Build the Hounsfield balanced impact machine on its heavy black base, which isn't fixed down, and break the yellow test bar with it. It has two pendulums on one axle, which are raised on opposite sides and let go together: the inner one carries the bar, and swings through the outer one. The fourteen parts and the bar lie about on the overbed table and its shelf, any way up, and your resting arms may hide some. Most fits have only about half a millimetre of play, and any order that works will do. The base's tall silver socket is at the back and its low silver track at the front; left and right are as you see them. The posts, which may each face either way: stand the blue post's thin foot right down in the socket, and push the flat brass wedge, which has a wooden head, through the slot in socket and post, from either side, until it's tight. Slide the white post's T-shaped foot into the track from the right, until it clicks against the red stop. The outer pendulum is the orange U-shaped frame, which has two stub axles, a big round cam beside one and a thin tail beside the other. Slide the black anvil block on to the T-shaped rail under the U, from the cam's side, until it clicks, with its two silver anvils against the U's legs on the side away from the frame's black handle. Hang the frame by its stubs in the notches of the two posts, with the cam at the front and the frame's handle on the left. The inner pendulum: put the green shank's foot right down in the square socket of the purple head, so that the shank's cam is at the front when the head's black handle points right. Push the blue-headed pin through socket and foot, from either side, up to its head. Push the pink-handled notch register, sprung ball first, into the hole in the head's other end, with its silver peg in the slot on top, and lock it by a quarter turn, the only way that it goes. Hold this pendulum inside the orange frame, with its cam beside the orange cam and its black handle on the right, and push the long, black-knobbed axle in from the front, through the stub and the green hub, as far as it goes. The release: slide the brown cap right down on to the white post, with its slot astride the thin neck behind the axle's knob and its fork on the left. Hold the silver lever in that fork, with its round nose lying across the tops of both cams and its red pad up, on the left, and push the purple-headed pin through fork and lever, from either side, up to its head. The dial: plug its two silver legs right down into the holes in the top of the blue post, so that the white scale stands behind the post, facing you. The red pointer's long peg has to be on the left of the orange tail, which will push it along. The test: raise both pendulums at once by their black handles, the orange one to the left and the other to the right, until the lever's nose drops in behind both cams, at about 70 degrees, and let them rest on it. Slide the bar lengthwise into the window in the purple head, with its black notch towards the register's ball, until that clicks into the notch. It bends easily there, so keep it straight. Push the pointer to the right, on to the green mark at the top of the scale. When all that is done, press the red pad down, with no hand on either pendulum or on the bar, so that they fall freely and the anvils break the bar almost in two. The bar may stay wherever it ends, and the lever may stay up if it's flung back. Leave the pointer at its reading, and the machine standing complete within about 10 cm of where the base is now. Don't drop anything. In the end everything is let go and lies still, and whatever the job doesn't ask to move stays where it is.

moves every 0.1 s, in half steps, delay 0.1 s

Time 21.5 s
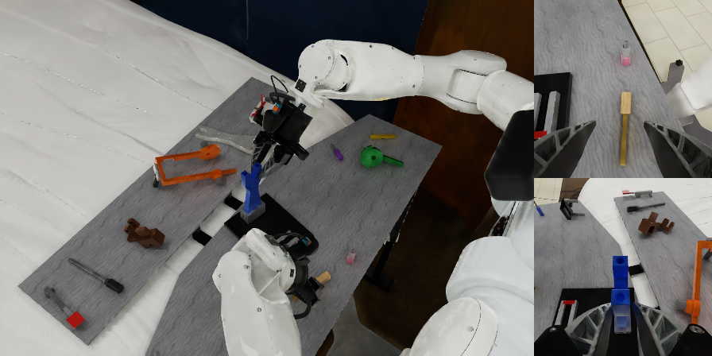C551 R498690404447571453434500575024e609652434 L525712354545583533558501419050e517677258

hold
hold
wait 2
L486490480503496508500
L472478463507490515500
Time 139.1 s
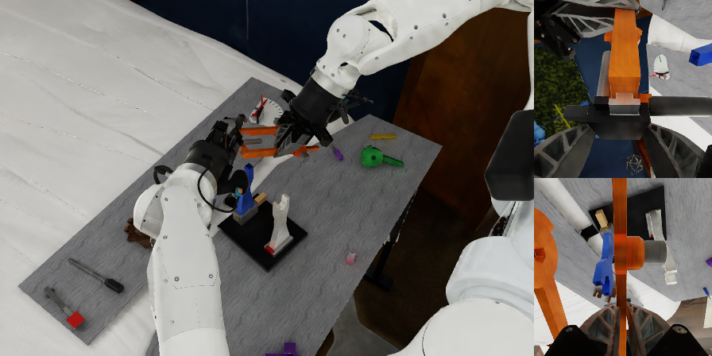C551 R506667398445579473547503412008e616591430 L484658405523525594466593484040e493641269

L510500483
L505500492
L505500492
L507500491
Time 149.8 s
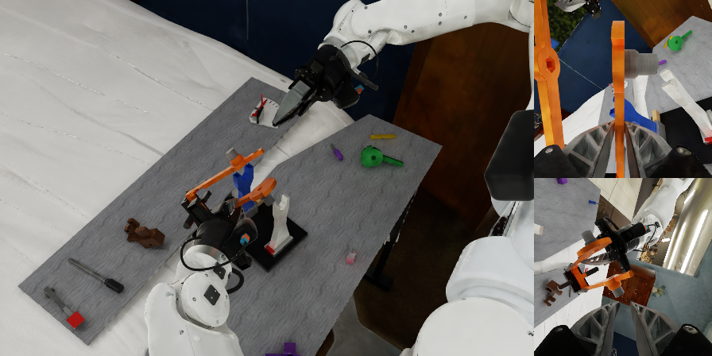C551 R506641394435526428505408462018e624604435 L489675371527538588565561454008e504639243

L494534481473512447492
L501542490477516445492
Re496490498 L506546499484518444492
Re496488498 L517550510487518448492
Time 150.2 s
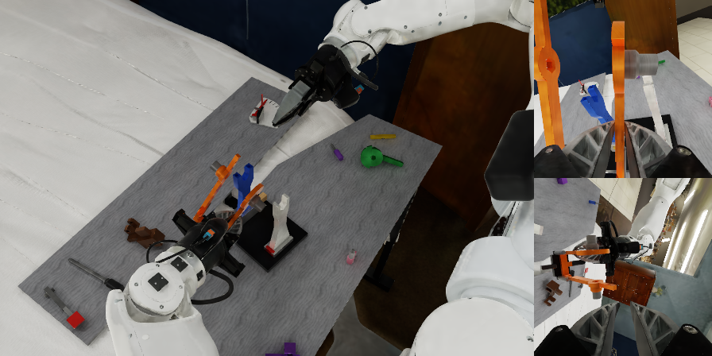C551 R506641394435526428505407462018e624604435 L490681369553535577575523438008e500646253

L522552518491518451492
L533540528496514463492
L537534534498508476492
L542520537499506488492
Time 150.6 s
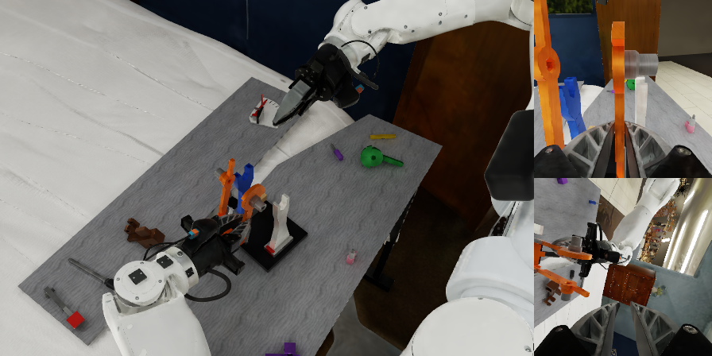C551 R506641394435526428505408462018e624603435 L495688374566523571573503431008e497653265

L548516539498504496492
L543508533
L538506526e505518511
L521506512e506516505
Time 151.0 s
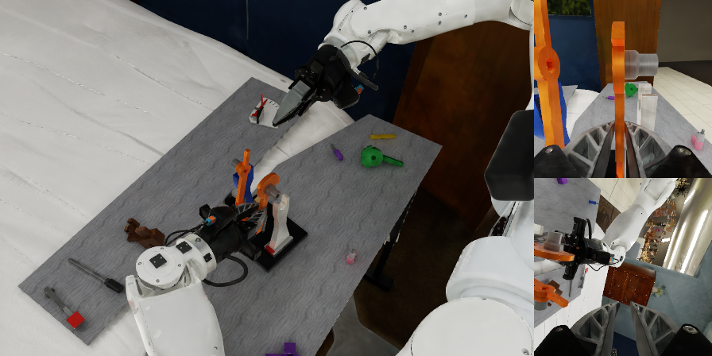C551 R506641394435526428505408462018e624603435 L503691383568521570572500430008e497656269

L510502503
L502502496
L502504496
L502504496
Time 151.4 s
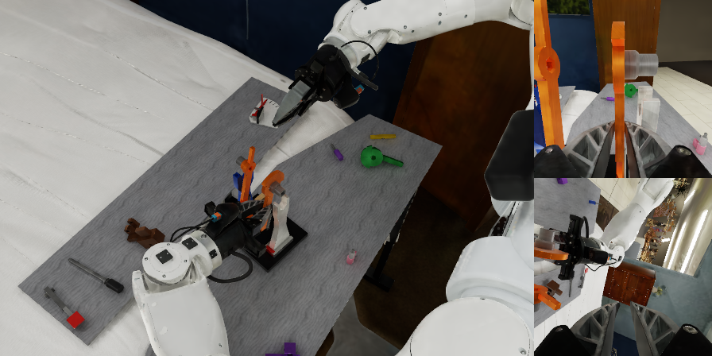C551 R506641394435526428505408462018e624603435 L505691383568521570571500430008e498657270

L500504496
hold
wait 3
L502512500
L502522500
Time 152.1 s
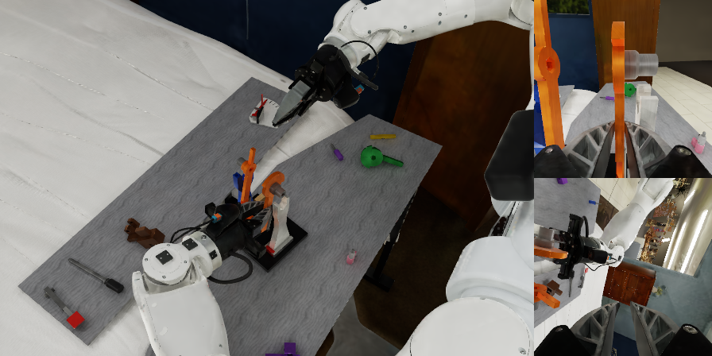C551 R506641394435526428505408462018e624603435 L504691383569521570571501430008e498658270

L504524500
L504522500
L504518500
L504516500
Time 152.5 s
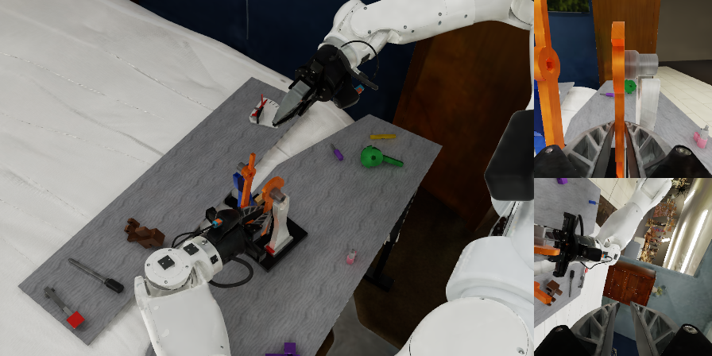C551 R506641394435526428505408462018e624603435 L505695383568521570571500430008e498659271

L504516500
L504516500
L502516500
L502512500
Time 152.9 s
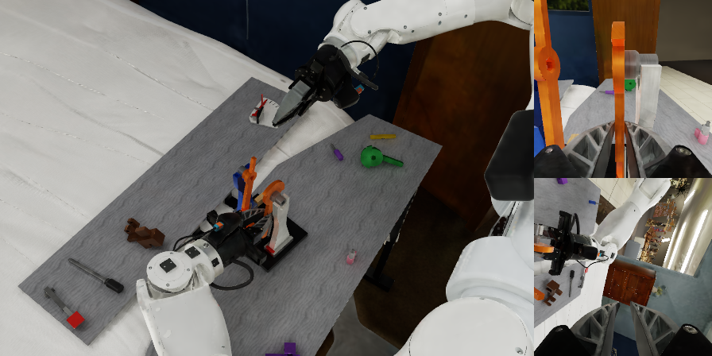C551 R506641394435526428505408462018e624603435 L505698383569521570571501430008e498660272

L502508500
hold
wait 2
L502508500
L502512500
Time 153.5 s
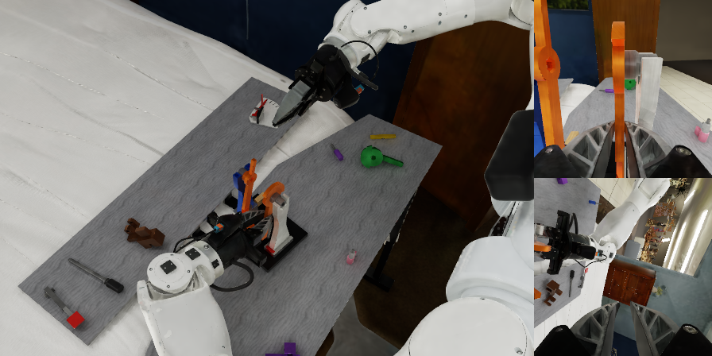C551 R506641394435526428505408462018e624603435 L505699383569521570571500430008e499661272

L502512498
L502506498
hold
hold
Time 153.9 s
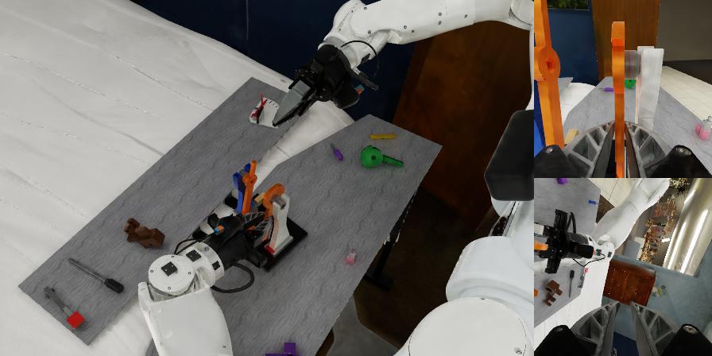C551 R506641394435526428505408462018e624603435 L505700383569520570571500430008e499661272

hold
L500502500500500498514
L500502500500500498507
hold
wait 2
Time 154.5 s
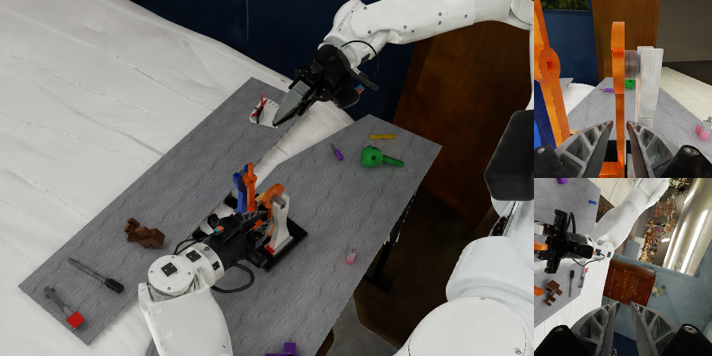C551 R506641394435526428505408462018e624603435 L505700383569520570571500430015e499661272

hold
hold
hold
hold
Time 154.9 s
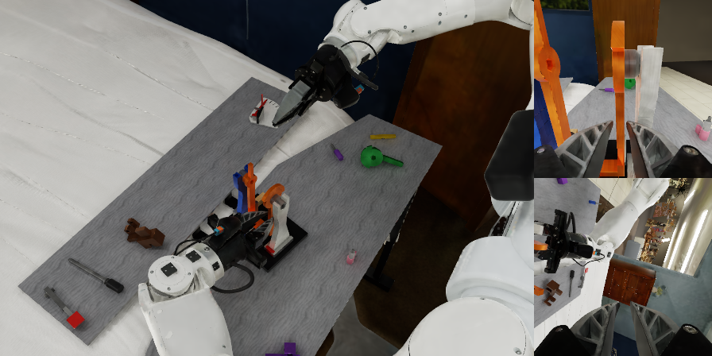C551 R506641394435526428505408462018e624603435 L505700383569520570571500430015e499661272

hold
hold
R521532492513492507500 L484496482
R542564484527482513500 L467490464
R558588482533478515500 L456494439491500513500
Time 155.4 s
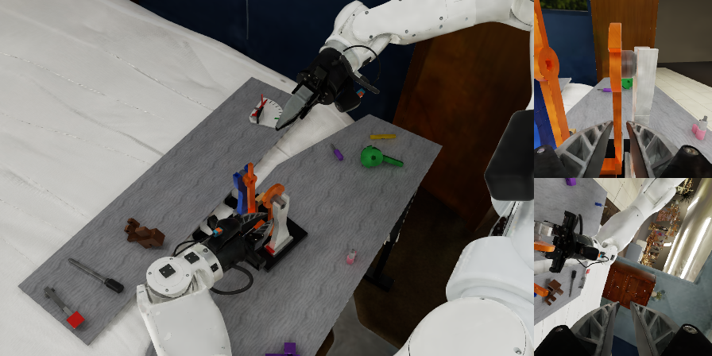C551 R510647392439531427513413453018e626605435 L503700379569520569571499429015e499659270

R562594482534478518500 L458498423481500524500
R569598479534476518508 L465500406474504536500
R569596479536474518508 L474506397467506543500
R567596479536476520518 L477506393465506547500
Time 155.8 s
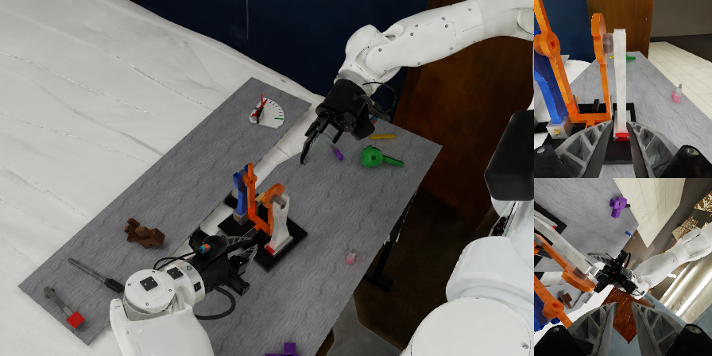C551 R521664389446541427532429437023e630610436 L496701364564543563570502428015e499652260

R567596479536476520515 L479508391465506547500
R569598477536476518515 L479508391465506547515
R567596479536476518508 L481506391463508548515
R567594479536476518500 L481506391463508548522
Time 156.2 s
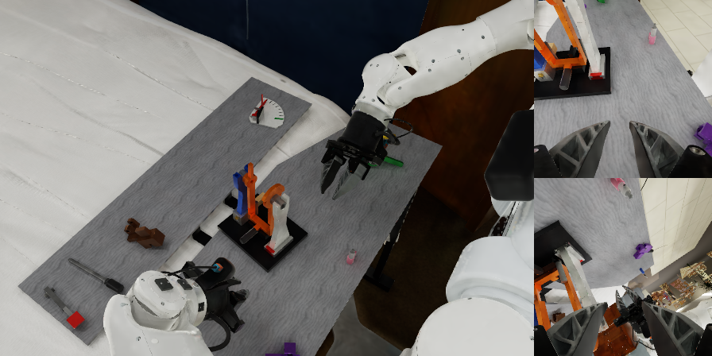C551 R536687384453556432556459428046e636615436 L490704338543581541565505424028e504639244

R567596477536476518500 L481506391465508547515
R567594475536476518500 L481508391465506547510
R567594475536476518500 L481508391463506546500
R556578480529480515500 L483506392463508546500
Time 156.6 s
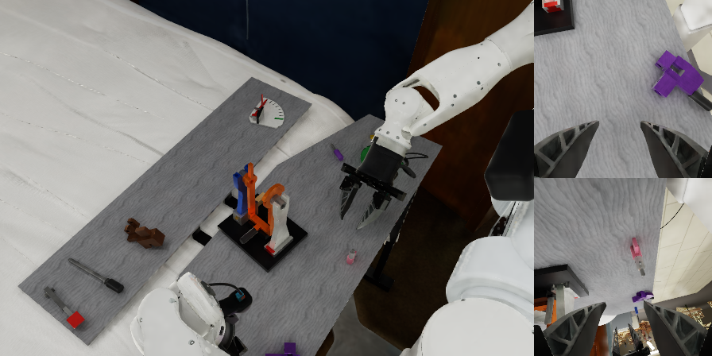C551 R549707380455568442573490432046e641619435 L485706315512598515559505420044e512632234

R546562481521484510500 L483506392463508546500
R525534489510492505500 L483508390463506544500
R511510493e508510497 L487510390463506544500
Re508508497 L491510409468506537500
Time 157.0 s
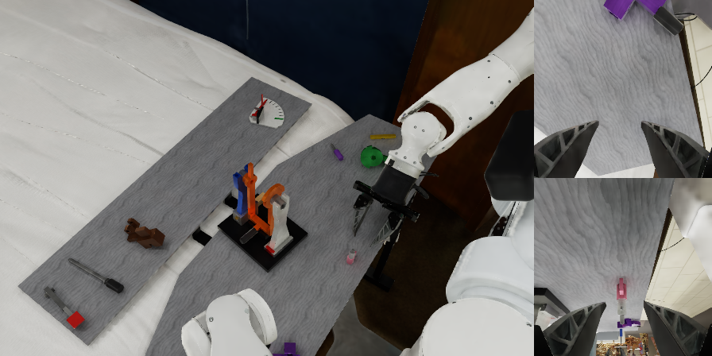C551 R555714378456571445578499438046e642621434 L479707292476596488555503416044e519627227

L499510428475504526500
L500506462487502513500
L505504486e504486498
Le500488500
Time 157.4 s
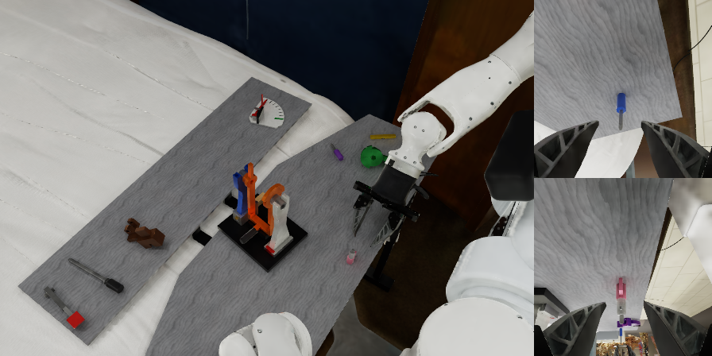C551 R554714378456571445578499437046e643622434 L479709284465591478553500415044e523625224

hold
hold
hold
hold
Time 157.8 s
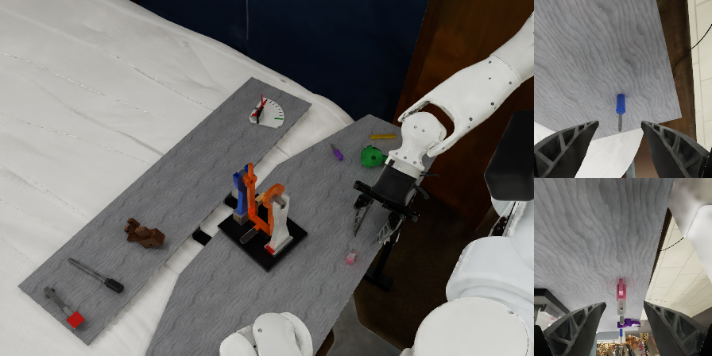C551 R555714378456571445578499437046e643622434 L479709283466591478553500415044e523624225

hold
L494520497502506500487
L489540493502512500487
L488552485498510498485
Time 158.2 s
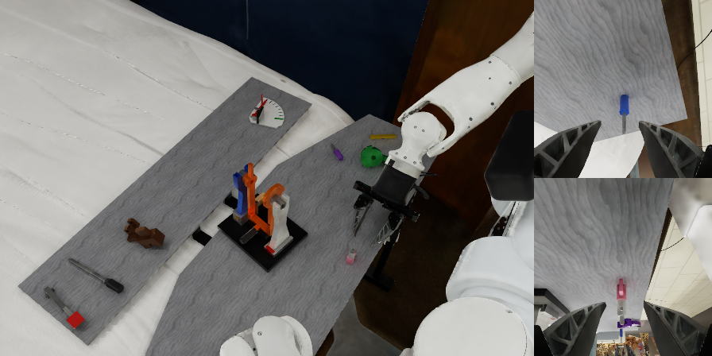C551 R555714378456571445578499437046e643622434 L478711284464591481550501413036e523624225

L486554484498508498492
L489544491
L495532491
L498516498
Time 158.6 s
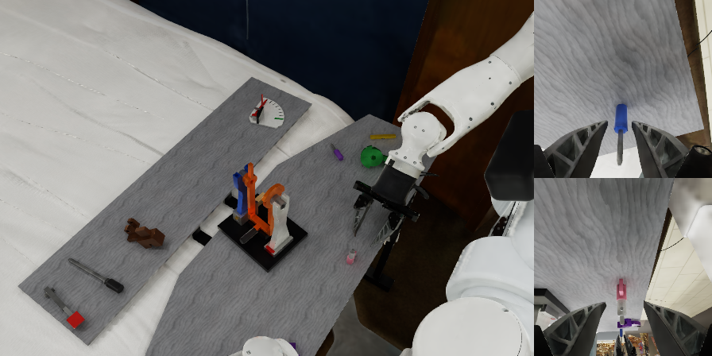C551 R555714378456571445578499437046e643622434 L475720281464591482546501411025e522625225

L500508498
hold
hold
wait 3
L500500500500500500474
